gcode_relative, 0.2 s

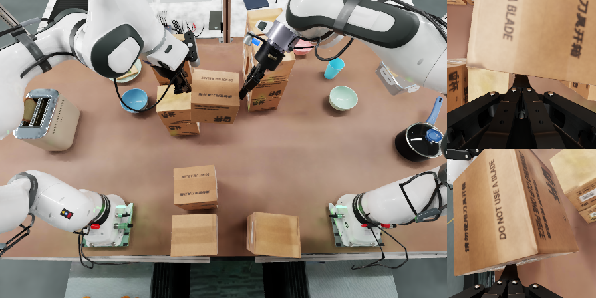R 330 -35 405, -48 55 -68, 78 -9 -62, 0. L 339 139 427, 6 -25 -97, -99 -15 -2, 0. Camera -96 15 1025, 36 1 -93, 0 -100 -1

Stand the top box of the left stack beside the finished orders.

T1 G91 G1 X-9.4 Y-18.6 Z-3.8 A-0.5 B-0.3 C0.7 S0.0
T2 G91 G1 X-9.0 Y-18.8 Z-4.0 A0.4 B-0.2 C-0.6 S0.0
